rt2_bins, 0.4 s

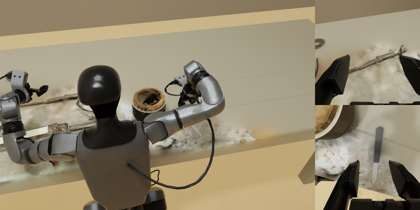R 212 -298 97, 21 8 -97, 32 -95 -1, 48. L 367 272 163, 87 -37 -31, -39 -92 2, 80. Camera -527 -25 853, 70 -15 -70, -20 -98 1

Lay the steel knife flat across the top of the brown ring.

0 121 122 123 126 133 122 102 128 128 128 128 128 128 0
